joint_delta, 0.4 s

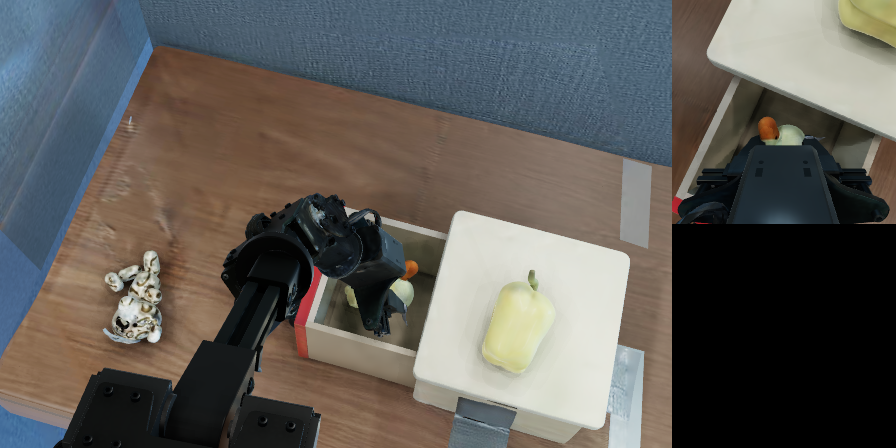R joints 9 18 22 -41 44 101, 345 -22 73, 22 -41 -88, -90 -45 -1, 27. Camera 67 -74 776, 41 14 -90, 33 -94 0

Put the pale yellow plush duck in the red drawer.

R497502503496499500514
